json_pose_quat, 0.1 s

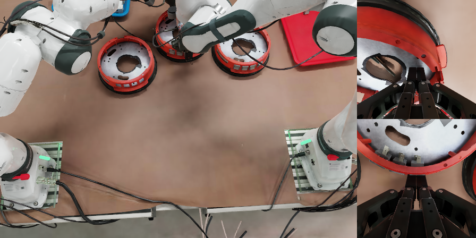R 386 -68 64, 0 0 -100, 13 -99 0, 1. L 569 -73 48, -11 -39 -92, 94 -33 3, 0. Camera -249 8 1085, 34 -2 -94, -7 -100 0
{"right": {"position": [0.386, -0.068, 0.064], "rotation": [0.002, 0.998, 0.063, 0.001], "gripper": 0.001}, "left": {"position": [0.569, -0.073, 0.048], "rotation": [0.129, 0.799, 0.565, -0.160], "gripper": 0.000}}

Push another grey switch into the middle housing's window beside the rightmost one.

{"right": {"position": [0.369, -0.071, 0.105], "rotation": [-0.002, 0.998, 0.059, 0.000], "gripper": 0.038}, "left": {"position": [0.559, -0.065, 0.020], "rotation": [0.118, 0.801, 0.563, -0.166]}}
